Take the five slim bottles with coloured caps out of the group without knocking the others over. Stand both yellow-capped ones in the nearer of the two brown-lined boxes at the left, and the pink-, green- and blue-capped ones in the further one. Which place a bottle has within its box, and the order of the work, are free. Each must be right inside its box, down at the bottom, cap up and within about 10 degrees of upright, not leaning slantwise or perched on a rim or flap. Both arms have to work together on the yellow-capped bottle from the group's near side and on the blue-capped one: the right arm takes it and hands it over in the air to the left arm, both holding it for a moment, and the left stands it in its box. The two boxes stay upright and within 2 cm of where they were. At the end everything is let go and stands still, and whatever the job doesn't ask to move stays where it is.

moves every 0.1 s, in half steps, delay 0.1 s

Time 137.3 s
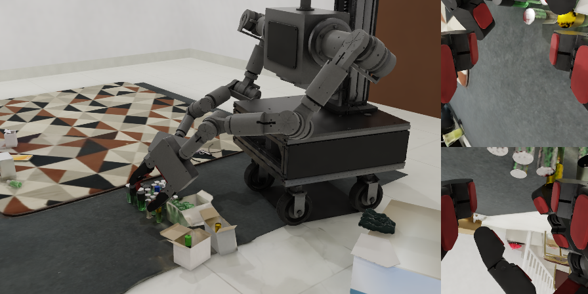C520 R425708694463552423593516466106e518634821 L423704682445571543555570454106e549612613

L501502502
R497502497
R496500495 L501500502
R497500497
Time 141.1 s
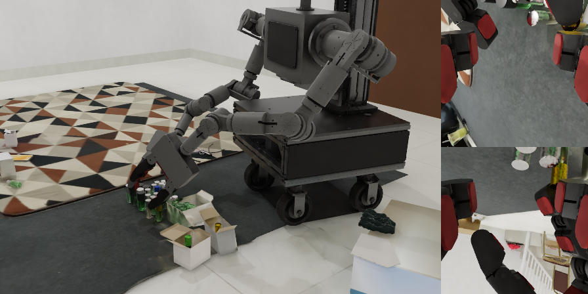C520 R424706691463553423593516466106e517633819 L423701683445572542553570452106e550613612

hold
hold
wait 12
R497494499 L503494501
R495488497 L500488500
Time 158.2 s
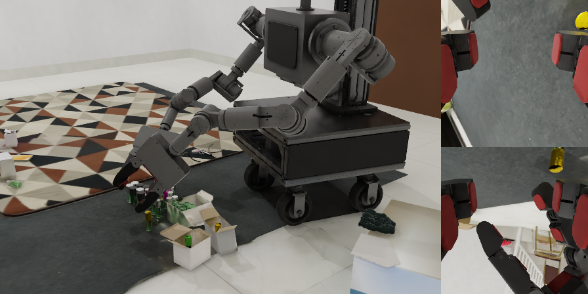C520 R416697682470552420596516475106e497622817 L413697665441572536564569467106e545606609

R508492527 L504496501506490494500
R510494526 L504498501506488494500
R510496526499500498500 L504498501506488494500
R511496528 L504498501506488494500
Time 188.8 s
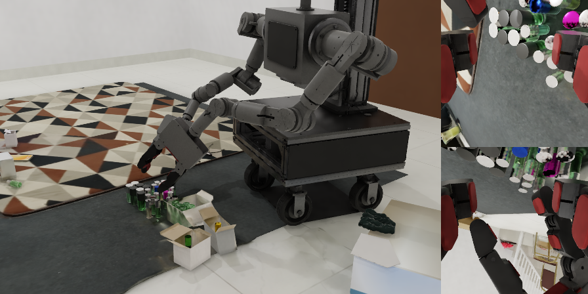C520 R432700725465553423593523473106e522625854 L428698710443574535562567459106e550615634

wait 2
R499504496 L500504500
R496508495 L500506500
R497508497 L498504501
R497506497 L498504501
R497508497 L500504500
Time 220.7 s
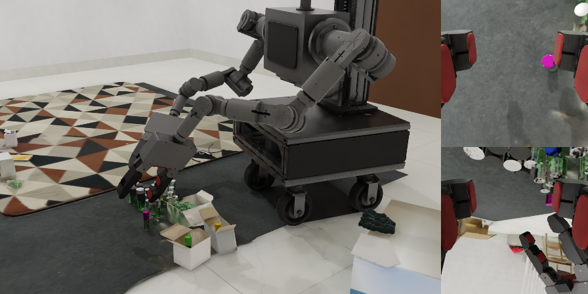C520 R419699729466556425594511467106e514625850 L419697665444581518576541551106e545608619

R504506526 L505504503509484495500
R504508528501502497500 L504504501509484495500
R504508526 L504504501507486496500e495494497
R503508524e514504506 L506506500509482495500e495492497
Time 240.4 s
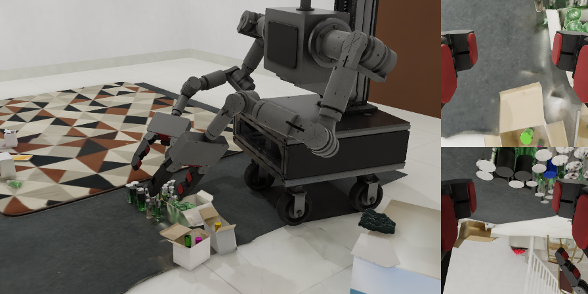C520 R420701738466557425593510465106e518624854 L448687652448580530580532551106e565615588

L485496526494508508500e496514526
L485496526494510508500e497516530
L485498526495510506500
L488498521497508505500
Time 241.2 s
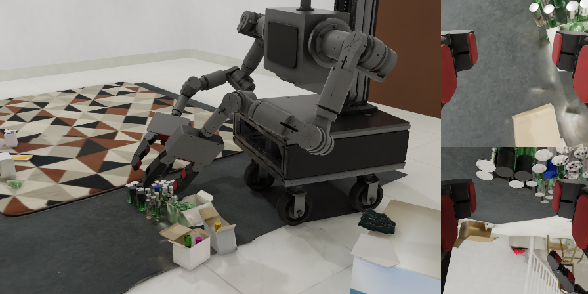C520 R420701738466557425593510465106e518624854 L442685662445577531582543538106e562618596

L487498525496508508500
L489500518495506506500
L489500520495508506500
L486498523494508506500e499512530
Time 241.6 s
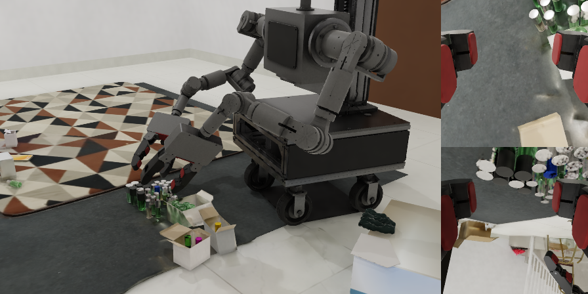C520 R420701738466557425593510465106e518624854 L440686667443576532582548532106e561619599

L487498527494508506500e499514536
L488498529494508506500
L487500527494510508500
L489500518495508506500
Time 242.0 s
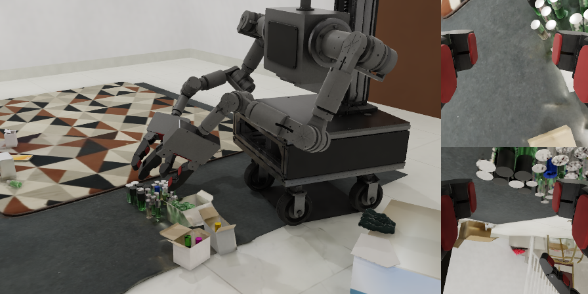C520 R420701738466557425593510465106e518624854 L437685672441574532581553525106e560620605

L489500520495506506500e502510527
L491502524494508506500e504514534
L490500528494508506500
L487500527496508508500
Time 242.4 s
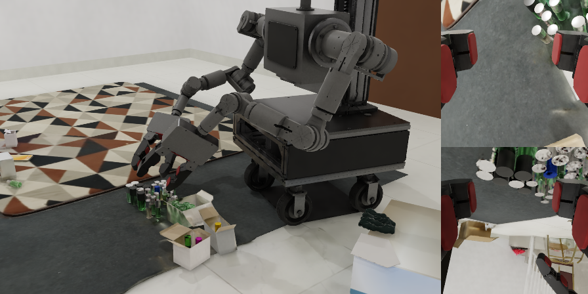C520 R420701738466557425593510465106e518624854 L435686677440573532580558517106e560622609

L486500523494508508500
L492500521495506506500
L491502519495506506500e501506525
L489502524494508506500e501506529
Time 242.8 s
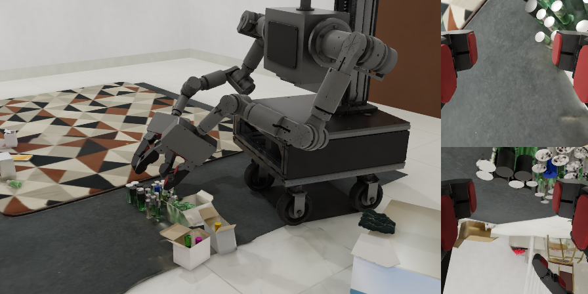C520 R420701738466557425593510465106e518624854 L433686681438572532578562511106e559622612

L490502528494508506500
L488500529494508506500
L487502527494508508500
L492502521495506506500
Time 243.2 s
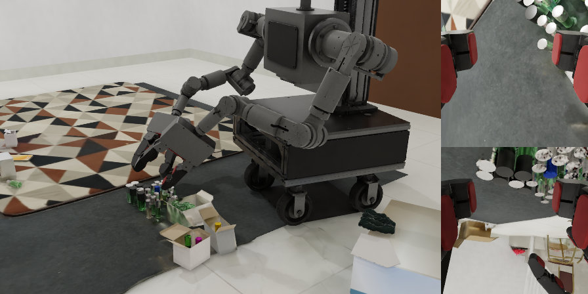C520 R420701738466557425593510465106e518624854 L431687686437570533575566504106e559623616

L491500519495506506500
L491502524494508506500
L489502526492508509500e501504525
L490502528494508508500e503506529
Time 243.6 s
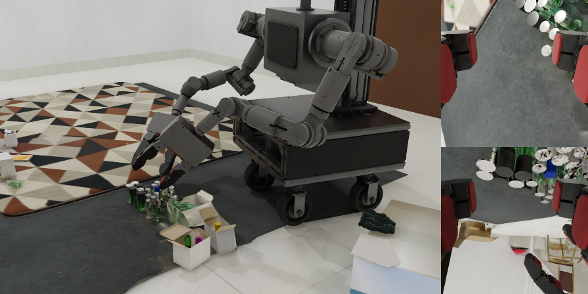C520 R420701738466557425593510465106e518624854 L429687691435569533572569497106e558622619

L490500530494508506500
L492502521495506504500
L494504521495506506500
L491502526494508508500
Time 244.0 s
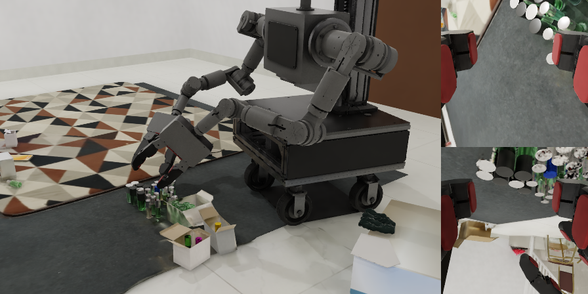C520 R420701738466557425593510465106e518624854 L427688696434568533569572491106e558623623

L490502528492508509500
L492504528492508507500
Re502502499 L495500516497506503500e494496508
L495500516497504503500
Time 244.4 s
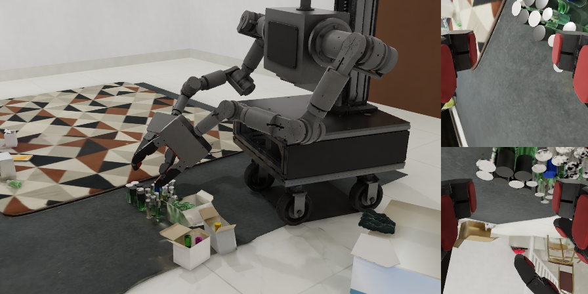C520 R420701739466557425593510465106e518624854 L426689701433566534565574483106e557622626

Re503500501 L495500512e494496502
L495500512497502503500
Re503500501 L497500505e496496495
L495502512497504503500
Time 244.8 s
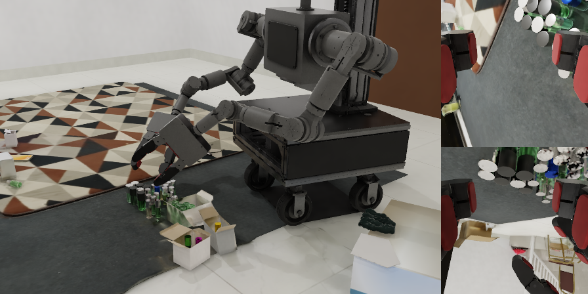C520 R420701739466557425593510465106e518624854 L425688704432565534563575481106e556621627

L493504523497506505500
L491504526495506506500e506504532
L492502528495506506500e504502534
Re503500501 L498502520e497496509
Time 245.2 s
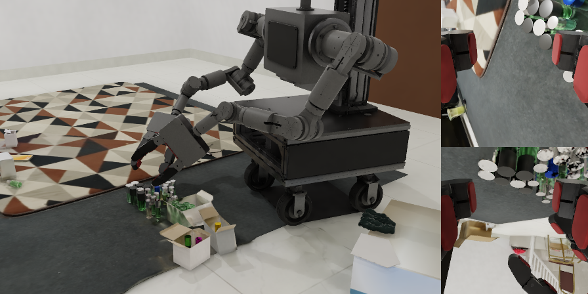C520 R420701739466557425593510465106e518624854 L423689708432564535560577476106e555621630

L496502516497502503500
L493502519495504504500
L494502514
L495502516499502503500e507502523
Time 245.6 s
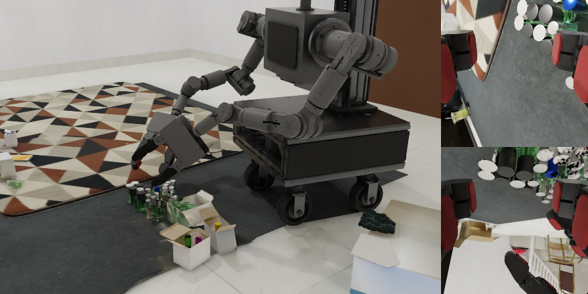C520 R420701739466557425593510465106e518624854 L422691711431564534558577473106e555620633

L495504518e509504529
L498506520499502503500
L496504516
L496504516499502503500
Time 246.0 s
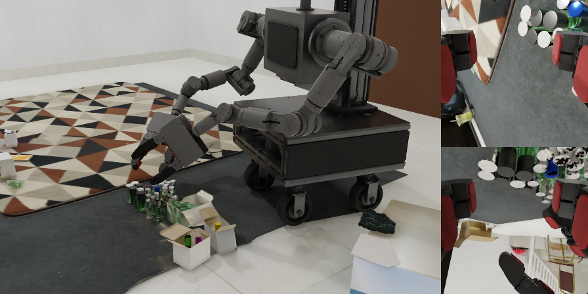C520 R420701739466557425593510465106e518624854 L421691715431563535556578471106e555620637

L496504516
L495502512498502501500
L497502511
L497502509499502503500
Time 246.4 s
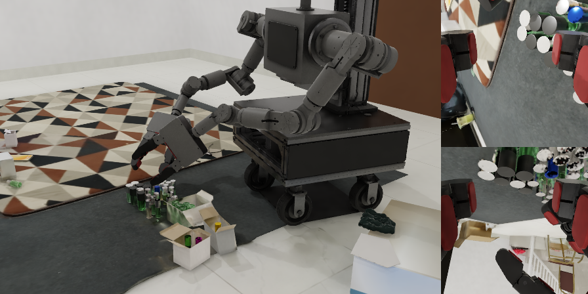C520 R420701739466557425593510465106e518624854 L421692718431563535555578470106e555619639

L497502509
L498502507
L499504504
L499504504
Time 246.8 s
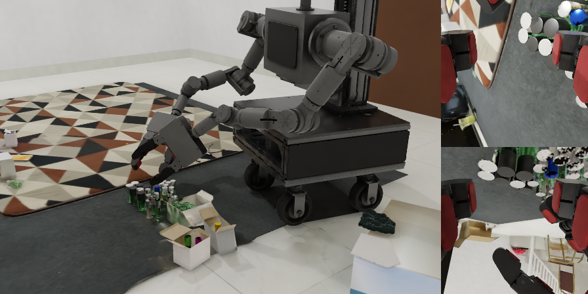C520 R420701739466557425593510465106e518624854 L421693719430563535554578469106e553618639

L499504504
L497504503
L497504503
L499502504
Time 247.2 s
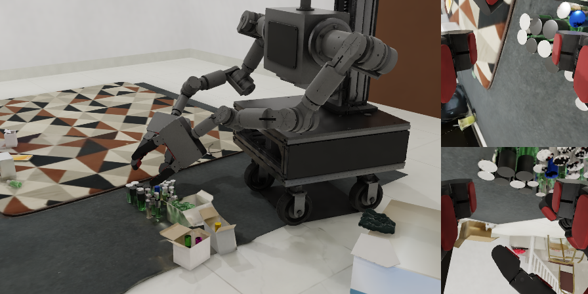C520 R420701739466557425593510465106e518624854 L420694720430563535554578469106e552617639

L499502503
L499502503
L499504503
L499504504
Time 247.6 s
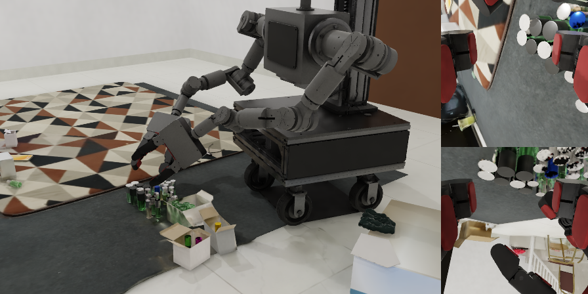C520 R420701739466557425593510465106e518624854 L420695720430563535554578469106e551616639

L499502504498500501500
L499502504
L499502503
L499504503
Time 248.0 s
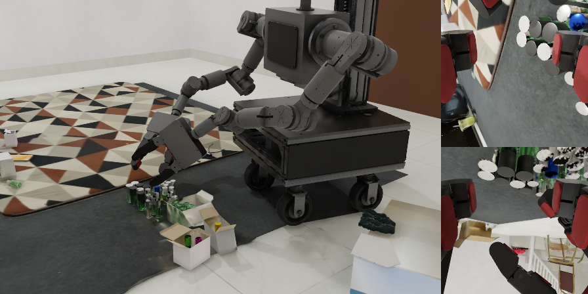C520 R420701739466557425593510465106e518624854 L420695721430563535554578468106e550614639

hold
hold
hold
hold
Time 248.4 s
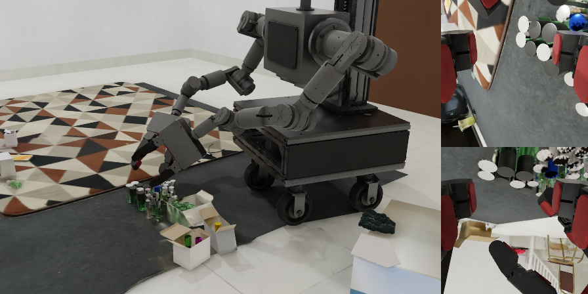C520 R420701739466557425593510465106e518624854 L420696722430563535554578468106e549614639

R499504496 L499502498
R496508495 L499504498
R496508495 L500504500
R494506495 L499504498
R496506495 L497504499
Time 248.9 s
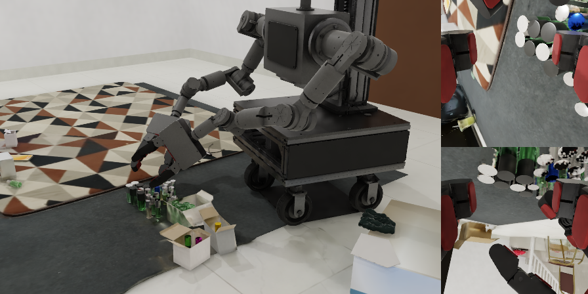C520 R420703739466557425593510465106e517625853 L420696721430563535554578468106e549614639

R496506495 L497504499
R496504495 L499502498
R497504497 L500502500
R497504497 L499504498
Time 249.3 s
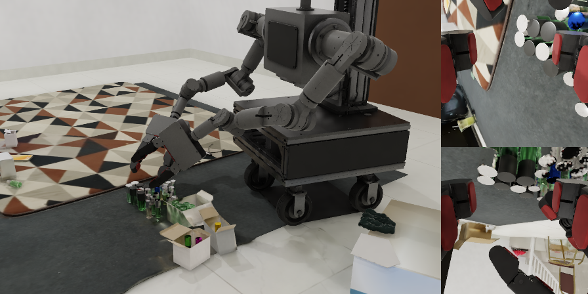C520 R419704738466557425593510465106e516625852 L419697721430563535554578468106e549613639

R497504497 L499504498
R497502497
R497504497 L500502500
R497504497 L500502500
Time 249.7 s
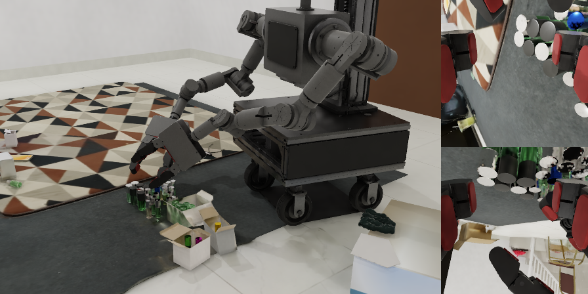C520 R418705737466557425593510465106e516625851 L419697721430563535554578468106e549613639

hold
L498502501
R499502498
R497504497 L500502500
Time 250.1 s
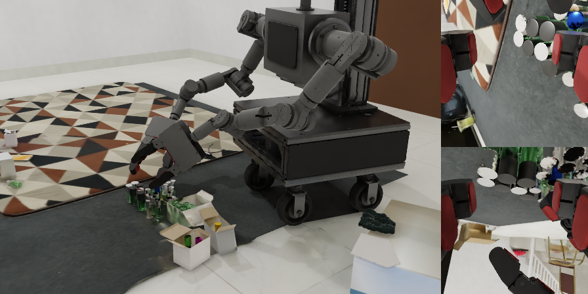C520 R418706737466557425593510465106e516625850 L419698721430563535554578468106e549613639

R497504497 L500502500
R497504497 L499504498
R499504496
R499504498 L500502500
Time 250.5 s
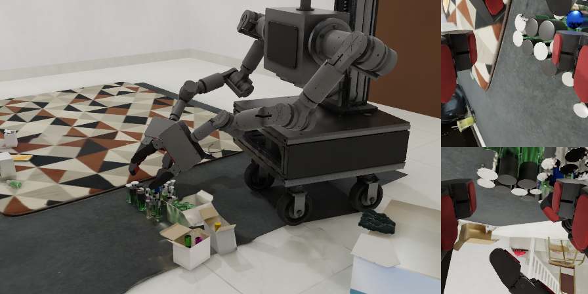C520 R418707736466557425593510465106e515626849 L419698721430563535554578468106e549613639

hold
hold
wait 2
R497500499 L500504500
R497502497 L501504502501502502500
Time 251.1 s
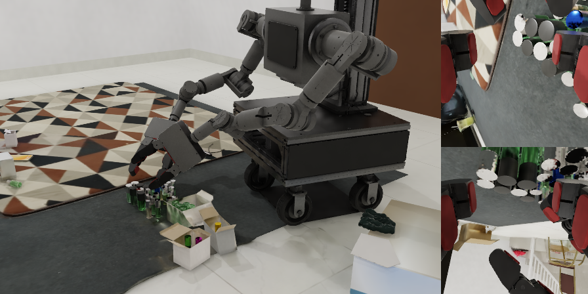C520 R418707736466557425593510465106e515626849 L419698721430562535554578468106e549613639

R497502497
R499502496 L500502500
R497502497 L499506498
R497502497 L500504500501500502500
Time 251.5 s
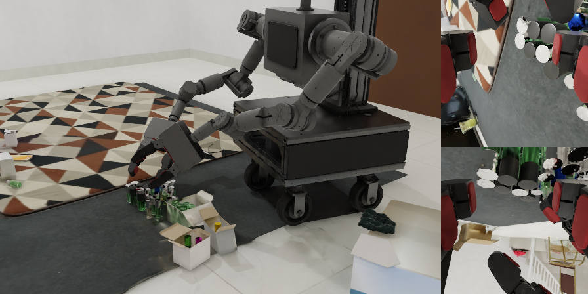C520 R417708736466557425593510465106e515626848 L419698722430562536553579468106e549613639

L500504500e511512503
R497502497 L503504501
R497502497 L502504499501500502500
hold
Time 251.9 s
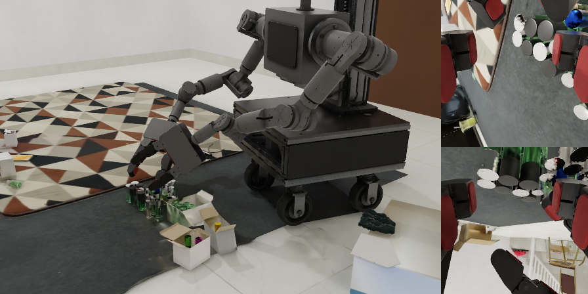C520 R416708735466557425593510465106e514626848 L419699721429561536552579468106e550614639

hold
hold
hold
L500502500
R502502499 L500504500
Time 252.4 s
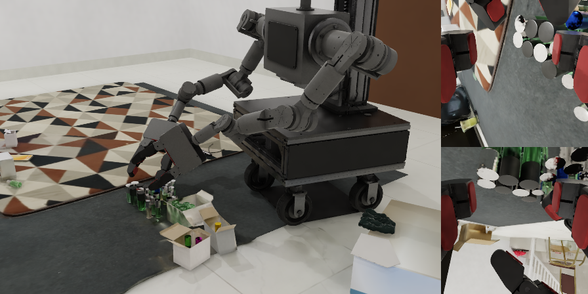C520 R416708735466557425593510465106e514626847 L419699721429560536552580468106e550615639

R504502499 L499506498
L499504498
R502502499 L502504499
R502502499 L502504499
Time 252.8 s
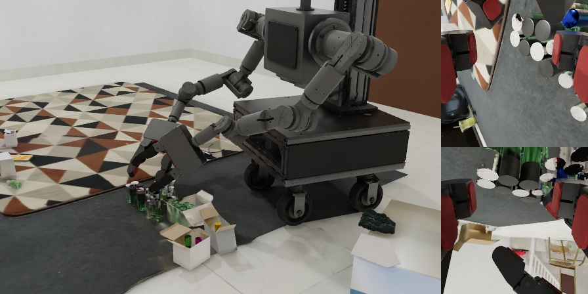C520 R416708735466557425593510465106e514626847 L419701721429561536552579468106e550615639

hold
hold
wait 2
R502502499 L501502502
R503502497
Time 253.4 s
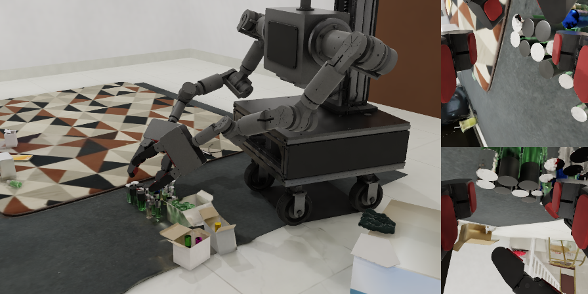C520 R417708735466557425593511465106e514626847 L420701721429560536552580468106e550615639

R503504497 L501502502
R501504497 L501504504
hold
hold
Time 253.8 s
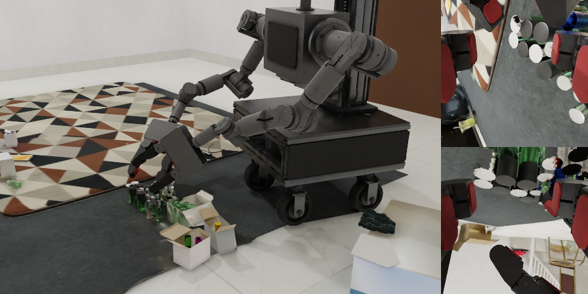C520 R417709734466557425593510465106e515626847 L420702721429560536552580468106e550614640

hold
hold
hold
R500502500 L500500500
hold
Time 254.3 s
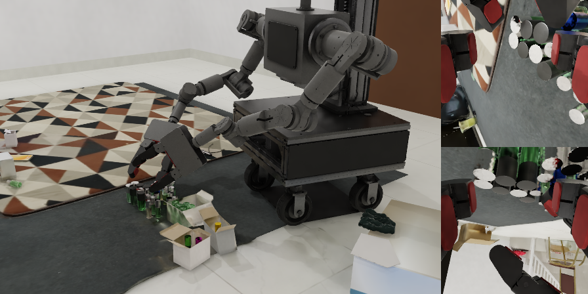C520 R417709734466557425593510465106e515626847 L420702721429560536552580468106e550614640

hold
R500502500
R499502498 L502500499
hold
hold
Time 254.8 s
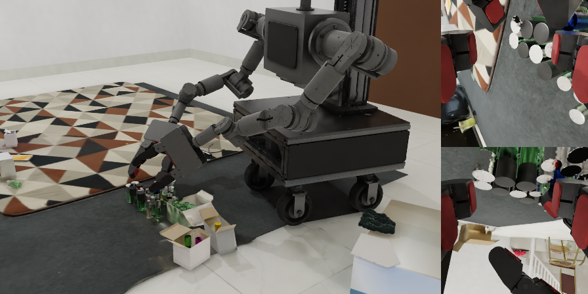C520 R417709734466557425593510465106e514627847 L420702721429560536552580469106e550614639

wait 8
L501500502
R499500498
hold
R497500499 L501500502
hold
R499498498
hold
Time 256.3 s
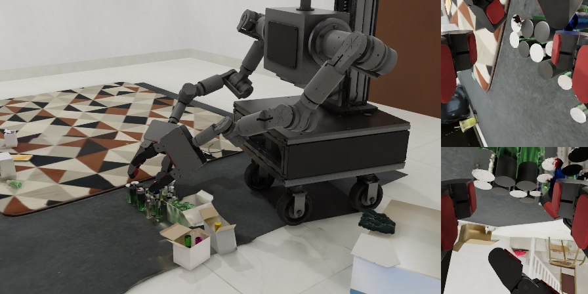C520 R417709733466557425593510465106e514627846 L420701721429560536551580468106e550614639

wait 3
L501500502
L501498504
R499500498
hold
L501498502
